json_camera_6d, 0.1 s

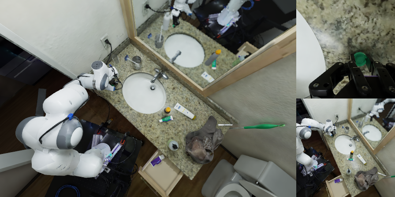R -310 -124 1045, 0 23 97, -98 -20 5, 29. Camera 1001, 0 -23 -97
{"arm": {"position": [-0.310, -0.124, 1.045], "rotation": [-0.208, 0.952, -0.224, -0.978, -0.202, 0.048], "gripper": 0.029}}

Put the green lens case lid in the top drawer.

{"arm": {"position": [-0.309, -0.124, 1.037], "rotation": [-0.209, 0.952, -0.225, -0.978, -0.203, 0.048], "gripper": 0.000}}
